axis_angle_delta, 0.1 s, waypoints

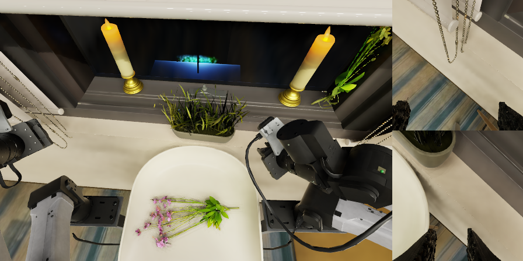R 155 -203 113, 61 25 -75, 57 -79 21, 28. L 132 404 183, 56 40 -72, 58 -82 0, 74. Camera -79 -23 573, 54 2 -84, 2 -100 -1

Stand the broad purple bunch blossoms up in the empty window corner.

right position: -3.2 0.1 -2.3; rotation: -0.57 0.46 0.68 22.6; gripper: 2.9
left position: 0.0 0.0 0.0; rotation: -0.44 0.75 -0.49 0.2
